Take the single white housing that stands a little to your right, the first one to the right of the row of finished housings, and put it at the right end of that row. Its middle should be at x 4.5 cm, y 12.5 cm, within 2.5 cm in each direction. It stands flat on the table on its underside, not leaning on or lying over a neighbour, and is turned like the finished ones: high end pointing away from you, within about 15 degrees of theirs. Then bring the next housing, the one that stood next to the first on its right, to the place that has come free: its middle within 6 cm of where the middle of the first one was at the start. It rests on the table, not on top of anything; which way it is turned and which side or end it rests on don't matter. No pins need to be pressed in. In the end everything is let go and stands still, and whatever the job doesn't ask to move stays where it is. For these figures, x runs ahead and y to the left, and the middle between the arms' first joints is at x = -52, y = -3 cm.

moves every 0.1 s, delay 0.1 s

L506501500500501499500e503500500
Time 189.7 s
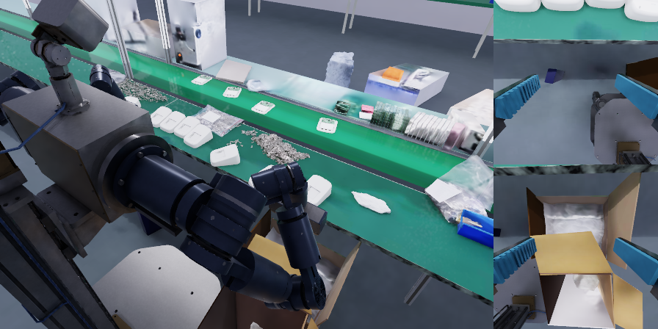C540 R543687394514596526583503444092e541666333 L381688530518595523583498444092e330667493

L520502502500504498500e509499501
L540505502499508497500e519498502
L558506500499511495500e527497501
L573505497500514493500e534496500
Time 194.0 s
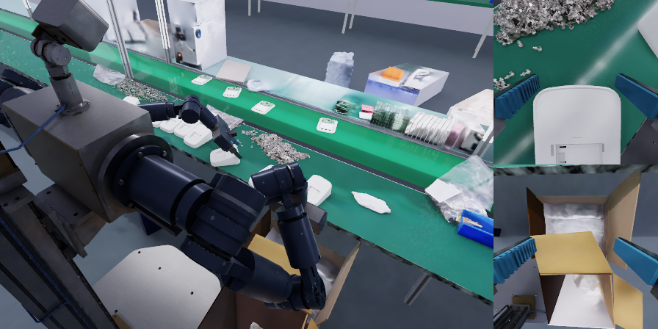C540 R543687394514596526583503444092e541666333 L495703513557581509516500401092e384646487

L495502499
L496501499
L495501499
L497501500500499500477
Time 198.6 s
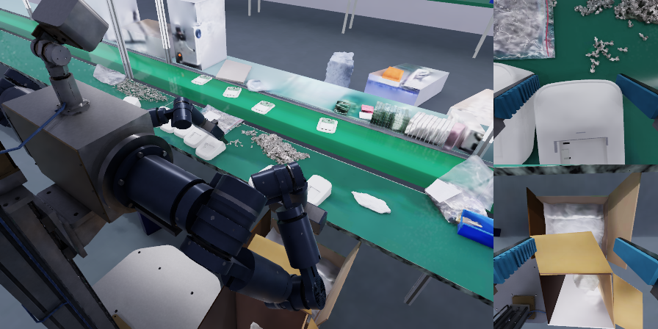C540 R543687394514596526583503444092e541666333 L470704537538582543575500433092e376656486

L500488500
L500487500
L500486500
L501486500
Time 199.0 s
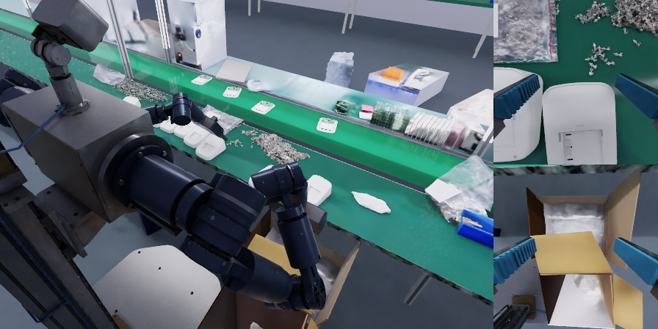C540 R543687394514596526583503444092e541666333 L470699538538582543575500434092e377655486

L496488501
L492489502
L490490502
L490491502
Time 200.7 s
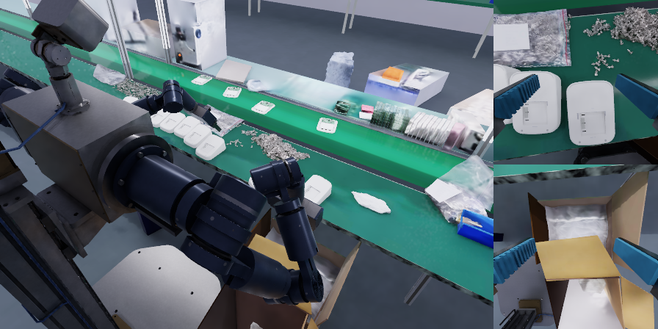C540 R542690402514596525578504438092e540666339 L463687539539582543575500434092e374655489

R491513559502510498500e492495542
R491511564502511495500e490492546
R492508567503510492500e489488549
R493503567506509489500e487486547
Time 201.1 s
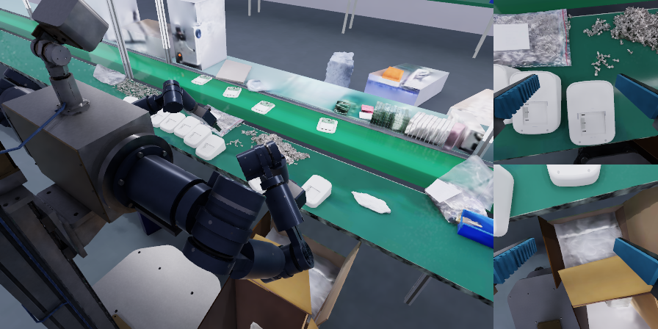C540 R538696428523594524567502426092e536663357 L463687539539582543575500434092e374655489

R495497566507508487500e485483545
R497491562508507486500e483481543
R498486557510506485500e483481537
R499482550510504486500e484482531
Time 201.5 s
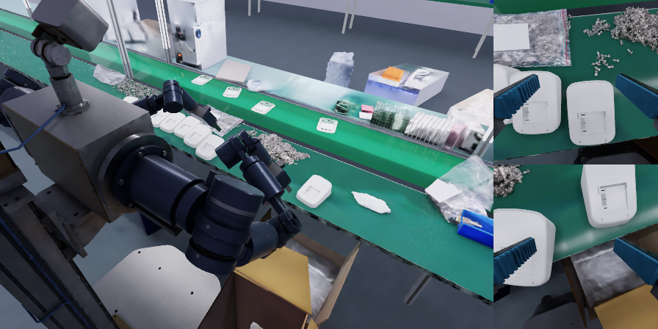C540 R536694456545584530557499418092e530656376 L463687539538582543575500434092e374655489

R500481541509503488500e486484525
R500484531507502491500e489487518
R500489518504501494500e493492511
R500495506e498497504
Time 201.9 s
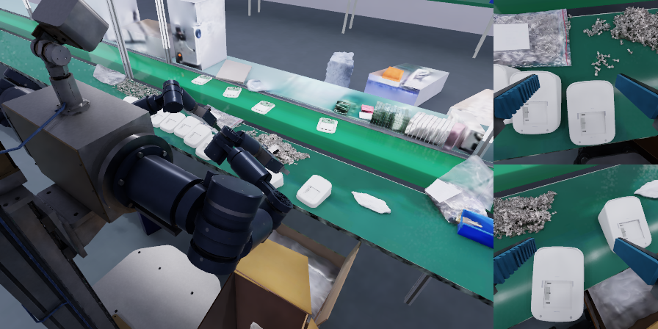C540 R536688471559572537553500415092e524650386 L463687539539582543575500434092e374655489

hold
hold
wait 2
R501506506e498499502
R504520518e491497507
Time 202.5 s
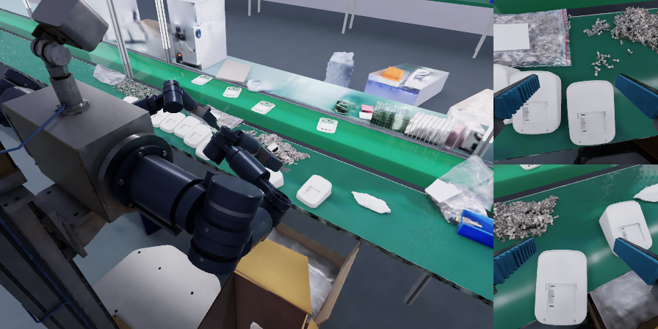C540 R537687473560571537553500415092e523649387 L463687539538582543575500434092e374655489

R506528525500501501500e487496510
R505521519e488496509
R502507508e494498504
hold
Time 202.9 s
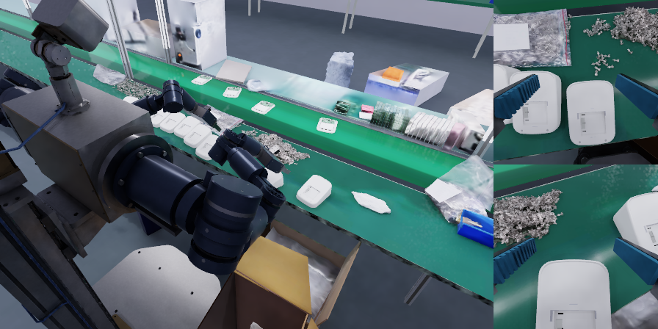C540 R539696481560571537552500414092e520648389 L463687539538582543575500434092e374655489

hold
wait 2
R501506499
R503511498
R501513499
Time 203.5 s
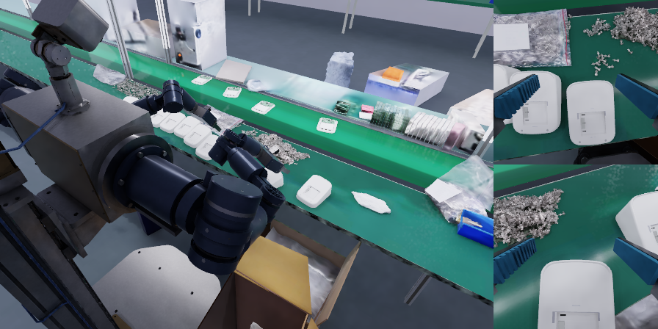C540 R539697481560571537552501415092e519649389 L463687539538582543575500434092e374655489

R498512500
R497508501
R496507499
R495507498
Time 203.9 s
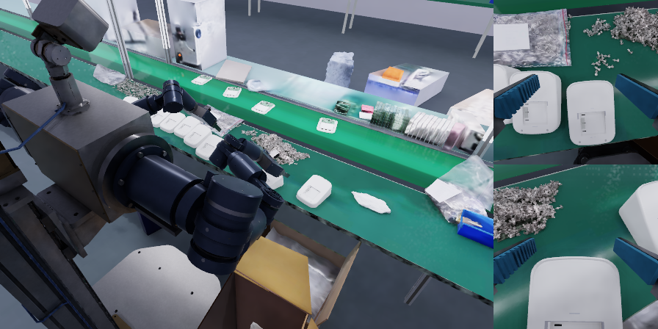C540 R539702481560571537552501414092e518650388 L463687539538582543575500434092e374655489

R496505496
R497503495
R495502496
R494501497
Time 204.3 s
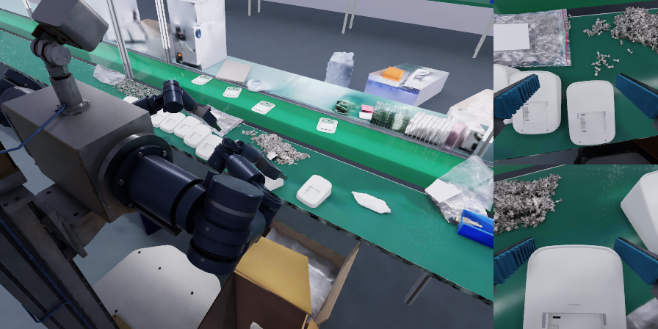C540 R537703479560571537552501415092e518651388 L463687539538582543575500434092e374655489

R497500499
R499500500500500500478
R499500500500500500478
R500500500500500500481
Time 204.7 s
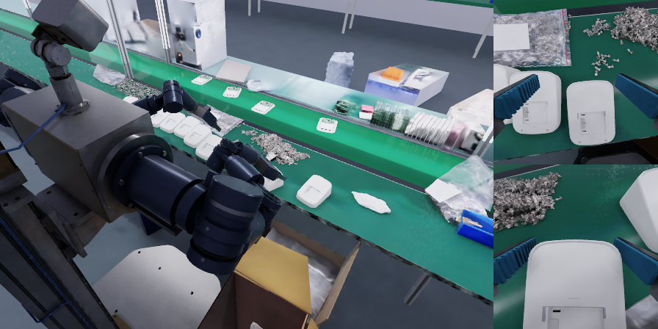C540 R536704479560571537552501414089e517652387 L463687539538582543575500434092e374655489

R500500500500500500481
R500500500500500500481
R500496500
R500492500
R500489500
R500487500
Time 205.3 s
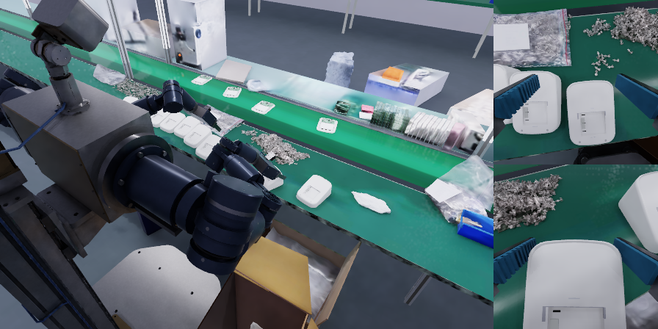C540 R535702479560571537552501415089e518652388 L463687539538582543575500434092e374655489

R500488500
R500494500e497501500
Re496503500
hold
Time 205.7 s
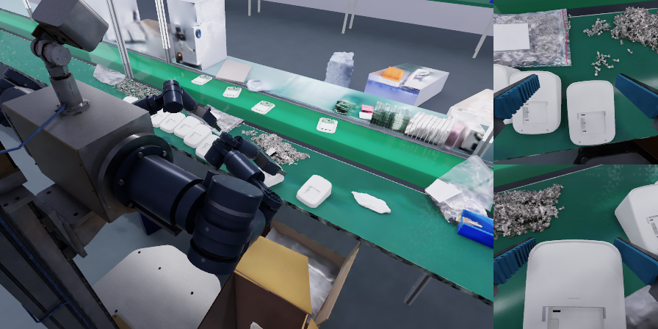C540 R535697479560571537552501415089e518651388 L463687539538582543575500434092e374655489

hold
hold
R496501506499498500490e497499502
R483504520498491501490e491495508
R465507537498483502490e484491513
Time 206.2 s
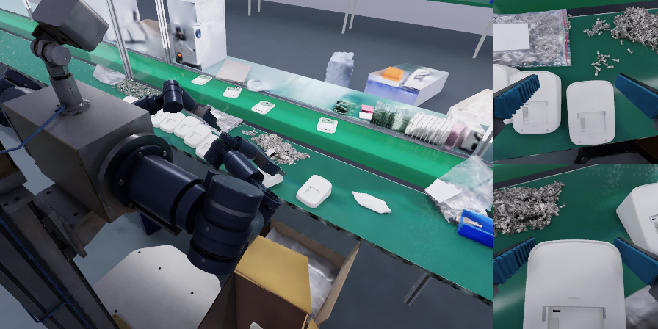C540 R534699481558572538555500416089e516650389 L463687539538582543575500434092e374655489

R452507550498478502490e477486518
R443503556499474502490e472483520
R439497555500473501490e471481519
R441492550502475500490e470481517
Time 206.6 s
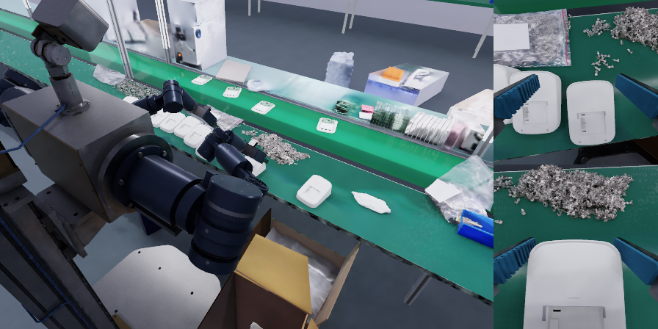C540 R512701502540574553581499441089e507645396 L463687539538582543575500434092e374655489

R448487543504479500490e473483513
R460487532504484500490e478486509
R476491519503491500490e487491505
R491496507501497500490e494496502
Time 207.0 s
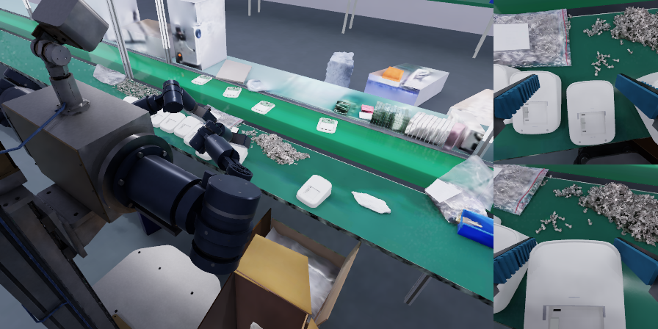C540 R493697518523571566594500466089e497639401 L463687539538582543575500434092e374655489

R498499501
hold
hold
hold
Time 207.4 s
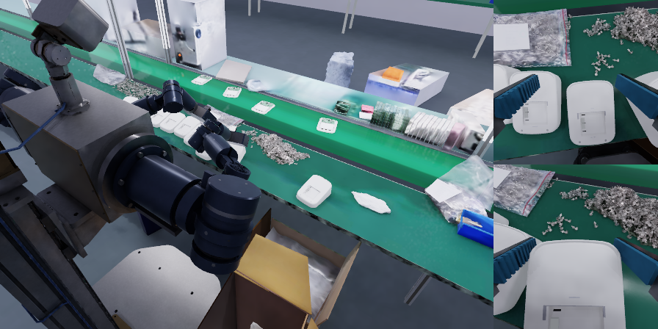C540 R491696519522571567595501468089e495638401 L463687539538582543575500434092e374655489

R500506500
R500512500
R499514500
R499514500
R499510500
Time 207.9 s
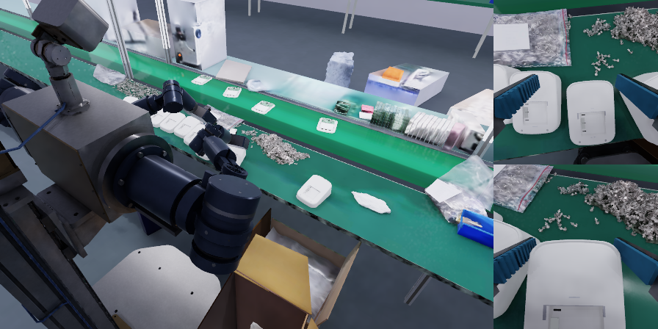C540 R492700519522571567595501468089e493638401 L463687539538582543575500434092e374655489

R499506500
R499505500
R499503500
R499502500
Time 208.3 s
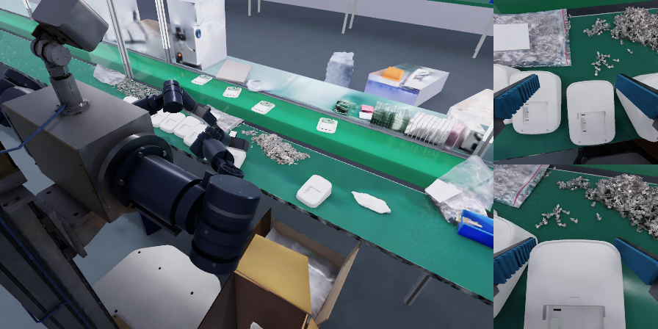C540 R491703519522571567595500468089e491639401 L463687539538582543575500434092e374655489

R500501500500500500514
Re505498501
Re505498501
hold
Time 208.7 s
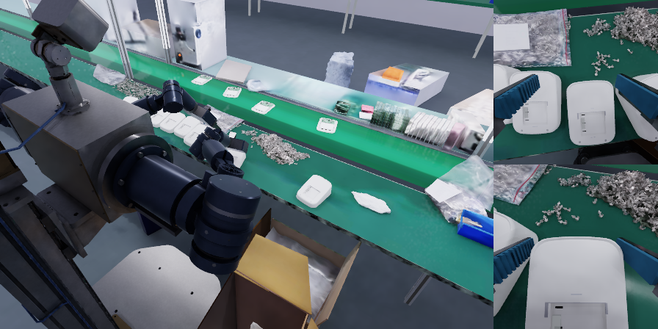C540 R491704519522571567595501468094e491639401 L463687539538582543575500434092e374655489

hold
hold
R500496500
R500491500
